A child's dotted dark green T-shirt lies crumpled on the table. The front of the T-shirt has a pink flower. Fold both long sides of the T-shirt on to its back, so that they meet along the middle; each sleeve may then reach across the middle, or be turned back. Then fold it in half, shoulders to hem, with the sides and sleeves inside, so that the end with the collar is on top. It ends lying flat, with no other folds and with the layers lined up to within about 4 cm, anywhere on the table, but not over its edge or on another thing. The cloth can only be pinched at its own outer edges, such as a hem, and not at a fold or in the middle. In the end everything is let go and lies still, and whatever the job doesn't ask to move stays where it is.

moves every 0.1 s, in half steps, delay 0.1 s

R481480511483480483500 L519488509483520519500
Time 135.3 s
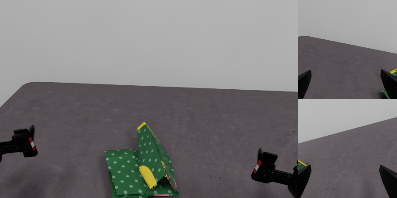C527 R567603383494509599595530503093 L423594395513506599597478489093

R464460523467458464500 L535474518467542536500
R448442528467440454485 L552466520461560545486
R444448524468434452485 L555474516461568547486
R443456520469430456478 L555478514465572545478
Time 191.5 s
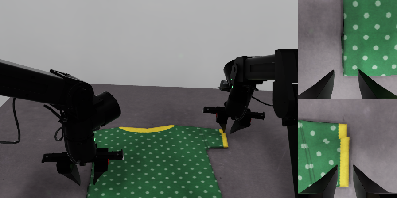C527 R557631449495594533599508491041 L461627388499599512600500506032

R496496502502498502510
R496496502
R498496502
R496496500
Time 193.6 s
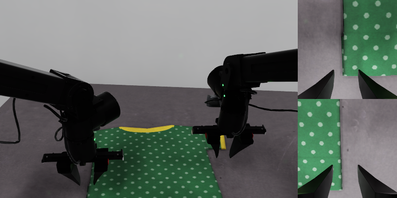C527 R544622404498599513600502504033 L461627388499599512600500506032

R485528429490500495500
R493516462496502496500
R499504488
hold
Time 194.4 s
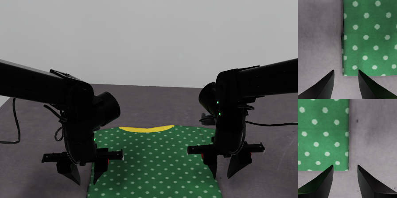C527 R541626393500600508600500505033 L461627388499599512600500506032

hold
hold
R498520500 L500518504496500500500
R496540500 L503538508492498501500
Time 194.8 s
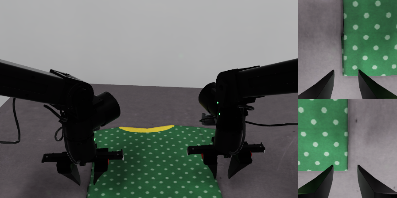C527 R541627393500600508600499505033 L461628388499599512600501507032

R494546504 L502544506492498499500
R496540506 L506538504494500496500
R496528506 L506526504
R496520504 L506520502
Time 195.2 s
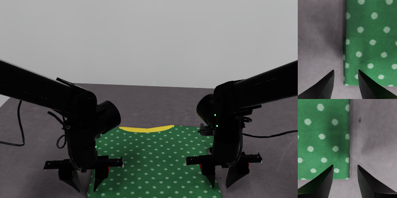C527 R541634393500600507600499505033 L461635389498600507600502508032

R498512502500500500467 L504510500498502498468
R500506502500500500467 L504506498498502498468
R500504502500500500483 L504504498498502498483
R500504502500500500490 L504504498498502498490
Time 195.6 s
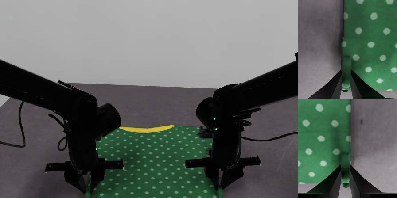C527 R540635393500600508600499505011 L461636389498600507600501508011

R500504500498500500490 L504504498498500498490
R500504500498500500490 L502502498498500498490
L502502500
hold
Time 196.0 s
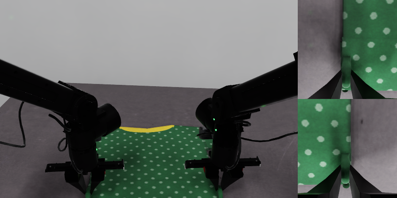C527 R540636393501600507600499505011 L461636389499600506600501508011

hold
hold
R502480500496500500490 L496480498496502500490
R504460496492500501490 L490462499492502501490
R501452490490502499490 L486452495488502501490
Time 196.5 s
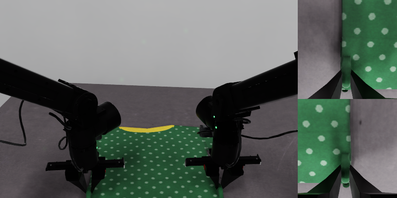C527 R541633394500600506600499504011 L461633390500600505600500507011

R499452482486502499490 L483450489488502501490
R496452474486502499490 L483452485486504501490
R494454470486504499490 L483452483486506501490
R491456465488504499490 L480456479488506501490
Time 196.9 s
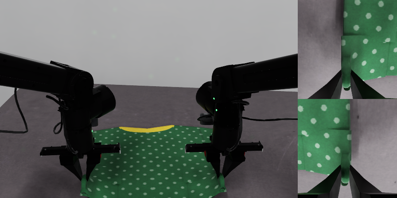C527 R540624391501600498600499503011 L459624389501600498600500506011

R489456463490506501490 L480458479490506503490
R489460459492506501490 L482462479492506503490
R489464459494508500490 L482464477494508502490
R492478473496506500490 L487476483496506502490
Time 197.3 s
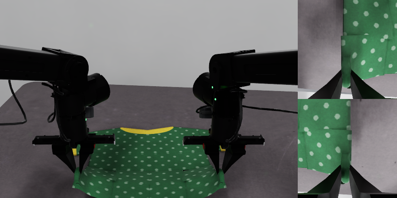C527 R538617386501600495600499500011 L457617386500600494600500502011

R497490486 L491490491
R502496494 L496498496
R502496494 L498498496
R502496496 L498498496
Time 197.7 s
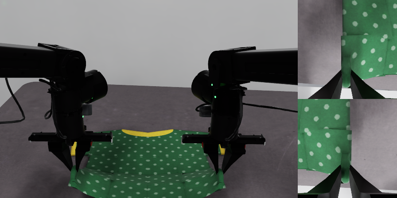C527 R537615384500600494600500498011 L456615385500600493600500500011

R502498496 L498498496
L498498498
hold
hold
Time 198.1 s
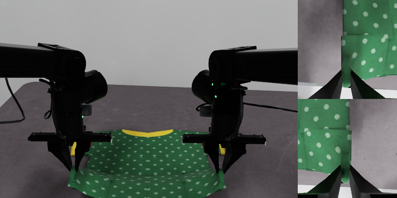C527 R537615383500600493600500498011 L456615384499600492600501500011

hold
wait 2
R506484502 L492484503
R512470505496500498490 L486470507496500500490
R519460509 L480462507
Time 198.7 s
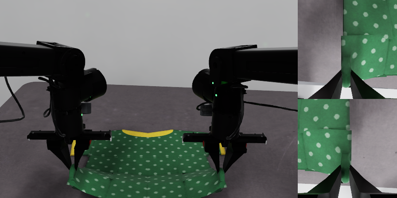C527 R538612384500600493600500497011 L455612385500600493600500501011

R521464507494498498490 L478464504492500501490
R514480501494498500490 L486480499494500500490
R506494500 L494496496
L498502498
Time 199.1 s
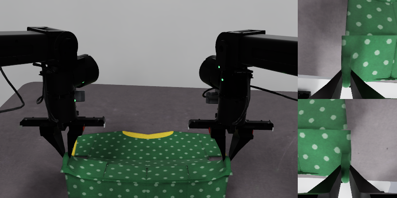C527 R540607385500600491600500497011 L452607386500600491600500501011

hold
R502502502
R502502502
hold
hold
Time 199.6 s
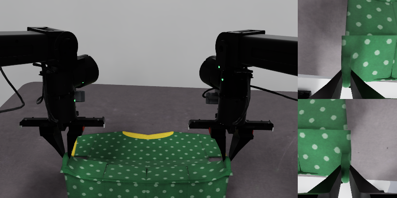C527 R540607385500600490600500497011 L452607386500599490600500501011

hold
hold
R503516488492500499490 L501518488490500501490
R502532476482500499490 L502532474482500501490
R501542490480500499490 L501540490480500501490
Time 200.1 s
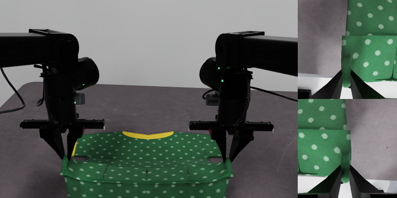C527 R541609384500599487600500497011 L452610385499599486600501501011

R499542510484500501490 L501540514486500499490
R498534530492498501490 L498534534494500498490
R497524544 L499524544
R495522548 L502522550
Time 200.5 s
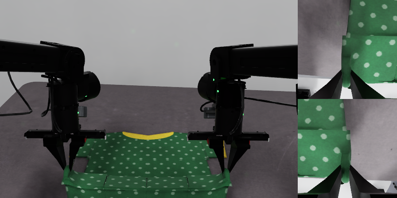C527 R540617387500597478600499498011 L452617388499597476600501501011

R497524548504500502490 L502522550506502500490
R495530544512500501490 L501528548512502499490
R493534541518500501490 L501532546520502501490
R488542529522500500490 L506542532524500500490
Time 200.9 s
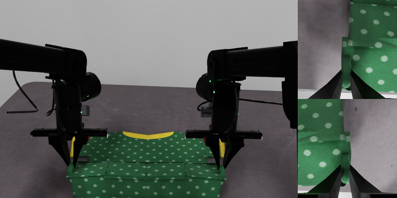C527 R540621394500598481600500498011 L452621395500598480600500501011

R485550517526500500490 L511548519528500500490
R484546501530502500490 L518544503530500498490
R483538491532502500490 L520540495532498498490
R485536483526502500490 L517536485528498500490
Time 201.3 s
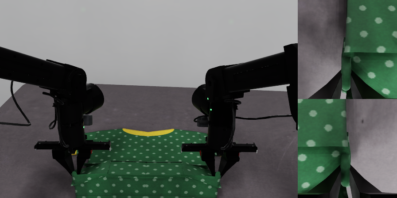C527 R538629394501600496600499499011 L453630395500600494600500499011

R484540475520504501490 L517538479522496500490
R487526483510504501491 L513524487514496499491
R493524484 L507522491
R495526486494502502491 L503520490
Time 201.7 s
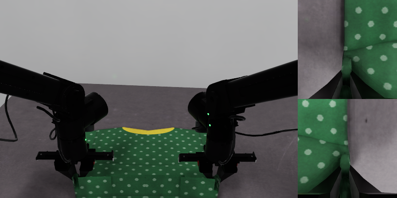C527 R537631393502599511600498498010 L455632394500600510600500500010

R495524484492500503491 L503520488494500500491
R495524484492500503491 L503520488494500500491
R495524484492500501491 L503520488494500500491
R495524482492500501491 L503520486494500498491
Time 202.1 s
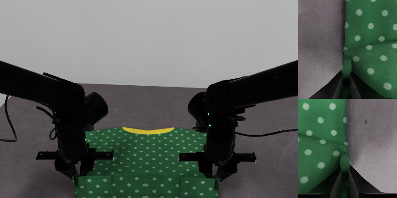C527 R537631393502599512600499498010 L455632394499599511600501500010

R495526482492500501491 L503520486492500499491
R495526482490500503491 L503520486492500499491
R497524482490500503491 L503520486492500499491
R497524480490500503491 L503520486492500501491
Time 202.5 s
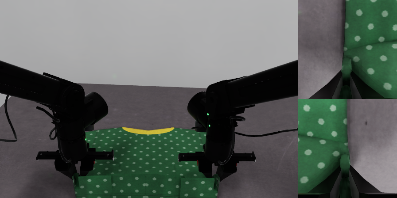C527 R537631394502599513600499498010 L455632394499599511600500501010

R496526478490500501491 L503520486492500499491
R496524478488500501491 L503520484492500499491
R498524476488500501491 L503520484492500499491
R498524474488500501491 L503520484492500499491
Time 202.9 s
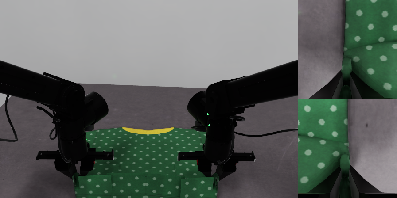C527 R536631394501599514600499498010 L455632394499599511600501501010

R498526474488500501491 L503520484492500499491
R498524476488500501491 L503520484492500499491
R498524474488500501491 L503520484492500499491
R498526474488500501491 L503520484492500499491
R498526474488500501526 L503520484492500499526
R498524474488500501526 L503520484492500499526
R498524474488500501519 L503520484492500501519
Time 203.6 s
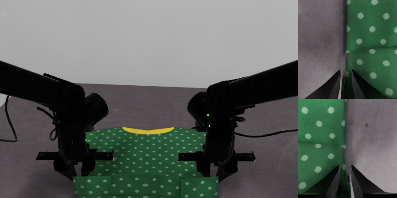C527 R537632394502599514600498498024 L455633394499600510600501501024

R492520476488500503500 L507510491
R492520476488500503500 L506500500
R494520476488500503500 L502498504
R494520476488498503500 L502498504
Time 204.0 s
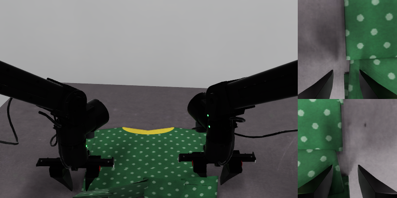C527 R537632394502599514600498497034 L455636391499600505600501500034

R499498488488498503500 L497476516
R506476500488500503500 L490454527
R504466524498500502500 L491448541520502501500
R498462552510498501500 L497454546540506501500
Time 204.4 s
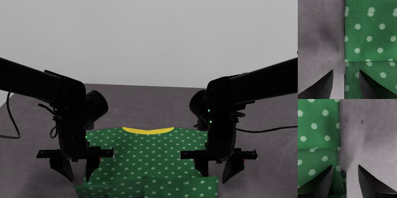C527 R538629394502600509600498497035 L455630395500600509600500501035

R495476567516498501500 L502472560552506502500
R497486572516500501500 L507486574556504502500
R493494577518500501500 L507506576558504502500
R492496581520500501500 L509516576560504500500
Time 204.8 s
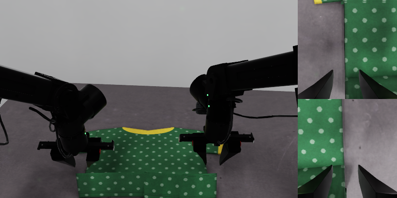C527 R538625406502599517600498497035 L455628405500593537600501498035

R492502583520500501500 L508506552540502499500
R494504585520500501500 L508490529520500499500
R494514581520500501500 L503490514508500499500
R494522579520498501500 L500494506
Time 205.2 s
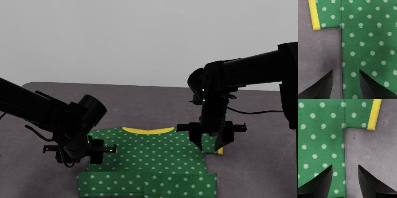C527 R537626421503596528600498496035 L456630412501584555600501497035

R494516551514498501500 L498494506
R496504524508500501500 L498496506
R495496510 L498496504
R495498508 L498498504
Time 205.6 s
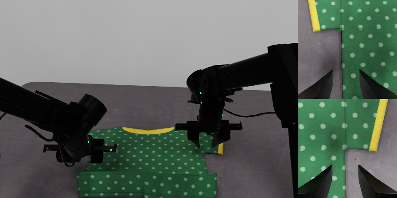C527 R537629428503594533600497497035 L457630412501583556600501497035

R494498506
R494500506
R494500506
R496500502
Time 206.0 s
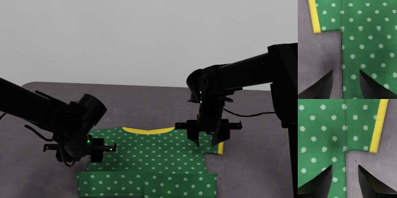C527 R537629429503594534600498497035 L456629413501583556600501497035

hold
hold
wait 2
R496518494502498500500 L501518492488500501500
R493534490 L501536484474498500500
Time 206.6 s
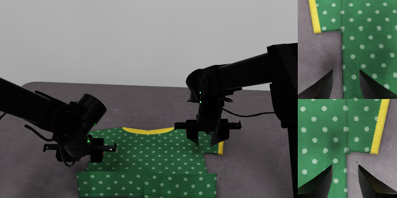C527 R536630428503594535600498497035 L456630413500583555600501497035

R493534492502498502500 L501544480472498498500
R496526498 L501538480476498498500
R498520500 L503526488486498499500
R500516500 L503518492492498499500
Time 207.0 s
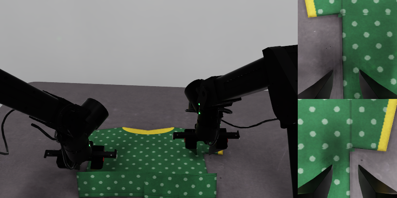C527 R536636427502593536600499498035 L456637410500590543600501498035

R500510500500500500465 L502510494496500498466
R500506500500500500465 L504506496496500498466
R500504500500500500480 L504504498498500498480
R500502500500500500490 L504502498498500498489
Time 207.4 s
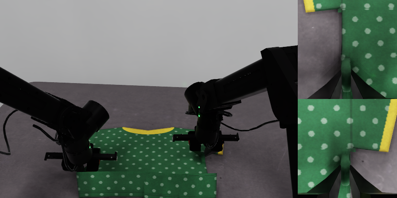C527 R536636427502593536600499498011 L456638410499591542600502498012

R500502500498500500489 L504502496498500498489
R500502500498500500490 L502502496498500498489
L502502498
hold
hold
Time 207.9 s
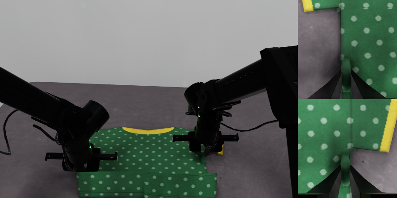C527 R535637427502593536600499498011 L456638410500591542600501498012

hold
R502496522 L500496522
R505492544 L499490544
R506492558 L498492558
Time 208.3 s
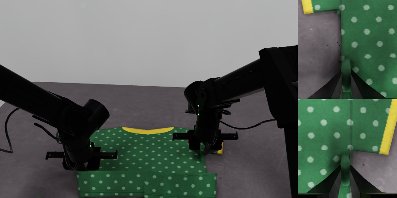C527 R535636430501594535600499498011 L456637412500591541600500499012

R508498558 L498498560498502500490
R506502552 L498500554
R505502548 L498500550
R505500544 L499500544
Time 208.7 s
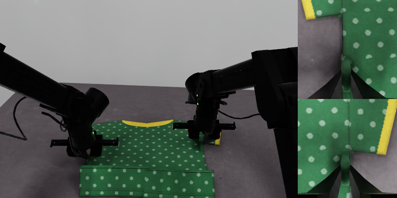C527 R536636441501593536600500497011 L456637424501591541600499500012

R505502540 L499500542
R504502522 L498500524
R503502508 L499500510
L500500502
